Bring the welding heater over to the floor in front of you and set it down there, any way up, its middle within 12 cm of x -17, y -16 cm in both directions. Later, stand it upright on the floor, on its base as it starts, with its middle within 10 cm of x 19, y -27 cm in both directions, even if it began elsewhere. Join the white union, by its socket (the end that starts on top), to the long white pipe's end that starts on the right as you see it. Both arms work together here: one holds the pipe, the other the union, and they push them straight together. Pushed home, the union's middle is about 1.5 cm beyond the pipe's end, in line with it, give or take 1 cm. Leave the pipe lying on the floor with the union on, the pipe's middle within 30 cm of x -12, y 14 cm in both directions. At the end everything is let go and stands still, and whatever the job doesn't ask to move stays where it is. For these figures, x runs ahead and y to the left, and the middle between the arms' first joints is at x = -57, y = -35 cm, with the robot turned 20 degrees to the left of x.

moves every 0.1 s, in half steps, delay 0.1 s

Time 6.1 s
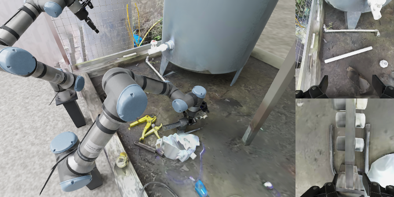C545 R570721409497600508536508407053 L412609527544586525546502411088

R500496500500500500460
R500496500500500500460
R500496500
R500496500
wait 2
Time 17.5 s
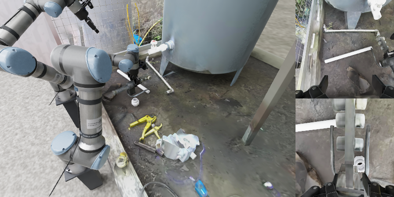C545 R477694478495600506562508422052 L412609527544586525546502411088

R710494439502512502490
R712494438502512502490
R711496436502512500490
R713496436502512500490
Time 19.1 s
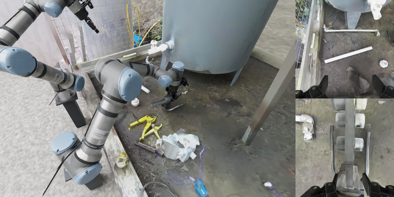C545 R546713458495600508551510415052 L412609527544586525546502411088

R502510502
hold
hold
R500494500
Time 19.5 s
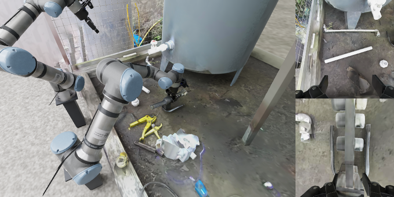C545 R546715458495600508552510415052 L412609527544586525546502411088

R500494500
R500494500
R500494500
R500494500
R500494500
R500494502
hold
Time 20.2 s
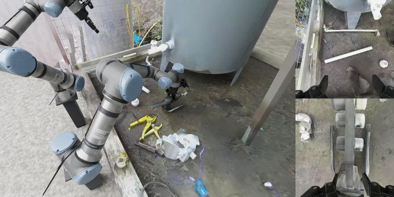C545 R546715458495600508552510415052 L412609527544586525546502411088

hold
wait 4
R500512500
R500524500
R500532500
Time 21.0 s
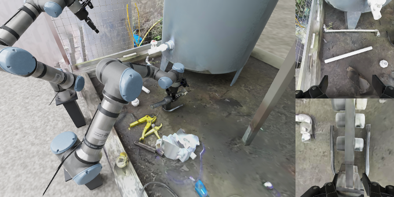C545 R546714458495600509552510415052 L412609527544586525546502411088

R500544498
R497542497
R497534497
R497526497
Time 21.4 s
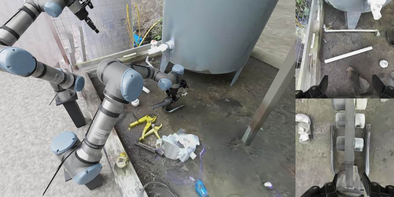C545 R546718458495600509552510415052 L412609527544586525546502411088

R497520497
R497514497498500500536
R497512497498500500536
R498508498498500500536
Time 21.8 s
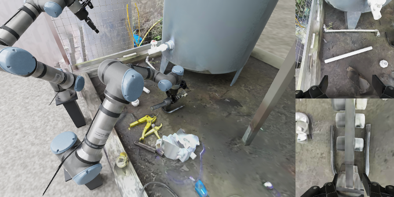C545 R546720458495600509552510415052 L412609527544586525546502411088

R500506498498500500536
R500504500500500500533
R500504498498500500515
hold
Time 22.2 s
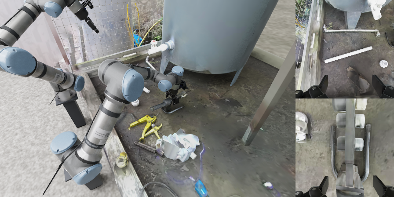C545 R546721458495600508551510415088 L412609527544586525546502411088

hold
hold
hold
hold
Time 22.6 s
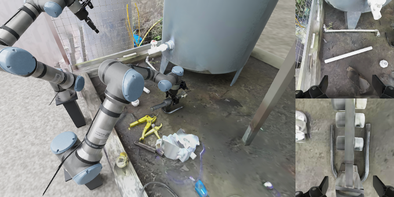C545 R546721458495600508551509415088 L412609527544586525546502411088

hold
R500478500 L509520504500506500471
R500460500 L518538506500512500471
R498418500 L536578515500524500471
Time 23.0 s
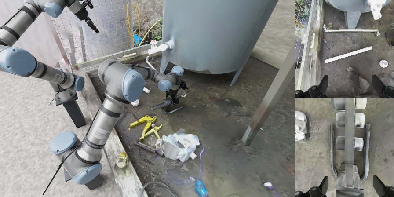C545 R546721458495600507551509415088 L412610527544586525545502411088

R498380502502498500500 L552612522500536502490
R470378502511480496500 L567646527498546502486
R441386500519460494500 L578668530498554502500
R410418501527440490500 L585682533498560502500
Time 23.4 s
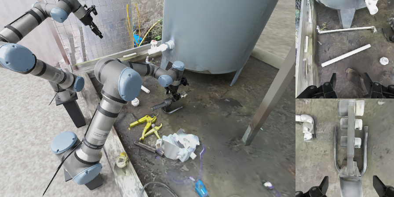C545 R545710458495600508553510416088 L417621530546587519533502406059

R387450500532426487500 L587690533498562502500
R377472500535418484500 L589694532498564502500
R371486499539412483500 L589696532498566502500
R369492499539410483500 L589698532498566502500
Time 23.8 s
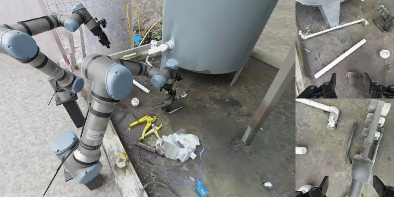C545 R533702458496598519575516436088 L428644534549587506508502400059

R367496500539410483500 L587698533498566502500
R365500498541410483500 L587698533500566502500
R363502499543410483500 L586698531500566502500
R361516499550414483500 L586698531498566500500
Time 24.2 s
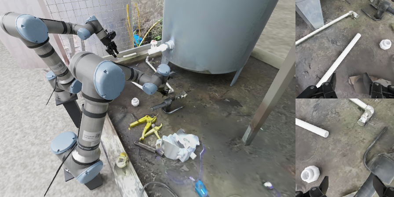C545 R517702458492594533594518471088 L438667539547588492481502402059

R356528498554416484500 L589698532498566500500
R356550498565426486500 L589696534498566500500
R356568498571432489500 L589696534498566502500
R365584498574442492500 L585690533500562502500
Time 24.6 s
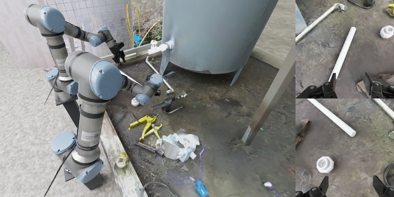C545 R501706458484586549599514509088 L449691543543588479455501411059

R374592496574450494500 L580682532500560502500
R396580494565462496500 L567654527500550502500
R414568492555470498500 L556628523500540500500
R441546492539480500500 L538588514500526500500
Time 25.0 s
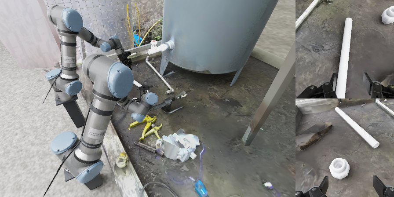C545 R486716459473568568594505533088 L458712547535588469434500425059

R463528491525488501500 L522556509500516500500
R480516494512494499500 L513530505500508500500
R491508496506498501500 L507516503
R495502497 L504508501
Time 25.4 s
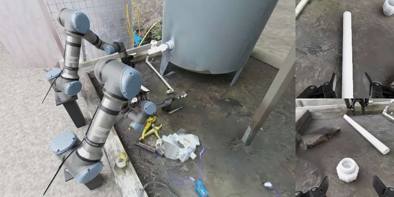C545 R480721458468559574592501539088 L462720548533588466428500431059

L502504502
hold
hold
hold
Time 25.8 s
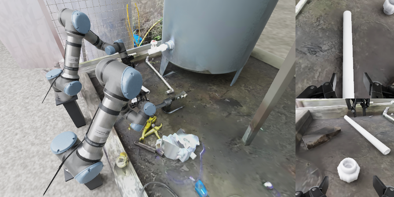C545 R480721458468559574592500539088 L462721548532588466428500431059

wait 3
R495514513500498498500 L500518498
R489530527 L500538498
R481550545500496498500 L502568498
R474566559500494500500 L501590496
R472570561 L503596495
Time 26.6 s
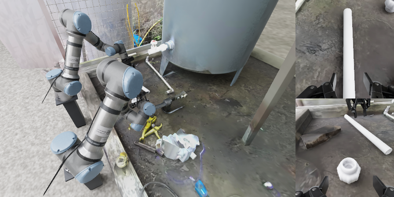C545 R479724460468559574592500540088 L462725548533588466428500431059

R472570561 L503594495
R476562552 L501582496
R479554545 L501572496
R484538532 L500550498
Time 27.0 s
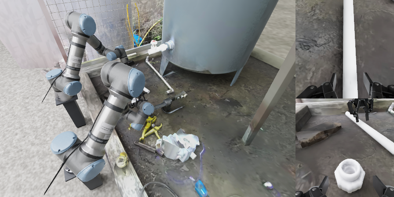C545 R476732467466559573591501541088 L463736548533588466428500431059

R490524521 L500532498
R493512514500498500460 L500516498498502500460
R495504507500498500460 L500506498498502500460
R497500505500498500460 L500502498500502500460
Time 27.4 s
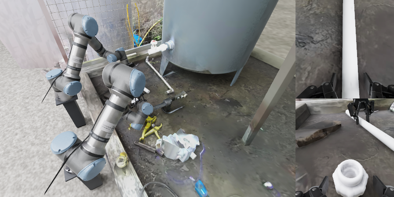C545 R475735470466559573591501542088 L463740548532588466428500431059

hold
R498500502500498500460 L500500498500500500460
R498500502502500498460 L500500498500500500468
R498500502502500498460 L500500500500500500468
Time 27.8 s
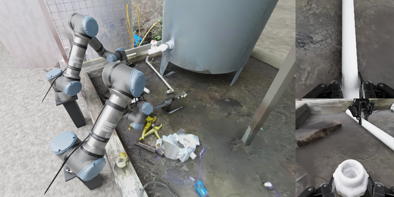C545 R474735470466559573591501542063 L463740548532588466427500432032

R500478502497498497460 L500490500500500500468
R500458502492498493490 L500482500
R522448506476494483490 L500466500
R542446507459490472490 L500452500
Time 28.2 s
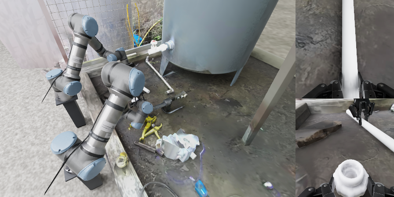C545 R474734471466560572591500543063 L463740548532588466427500432032

R570464512443486461490 L495444495
R589480514431482453490 L490438490
R598492516424480449490 L477444478
R602500519419478446490 L465450469
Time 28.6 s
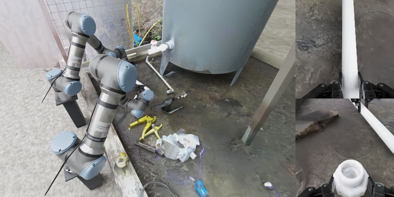C545 R482730473473578556588497547063 L462734547532588466427500432032

R595500525416478444490 L457462462
R590500530416478442490 L452472457
R578496539416478442490 L457480460
R569494547416478442490 L462486467
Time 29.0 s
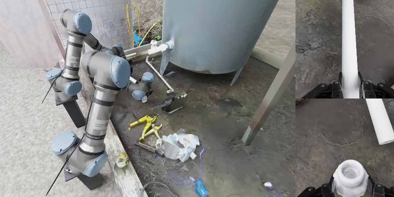C545 R494731476490597524583495556063 L458729543532588466427500432032

R556496549418478444490 L473490477
R548496553421480447490 L483494487
R537496547435484455490 L491496494
R529496541445486463490 L496498499
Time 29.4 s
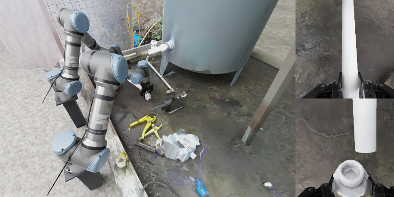C545 R501730482512599490576497565063 L454728539532588466427500432032

R518496529464490475490
R510498518476494485490
R506500509488496492490
R503502503493498495490
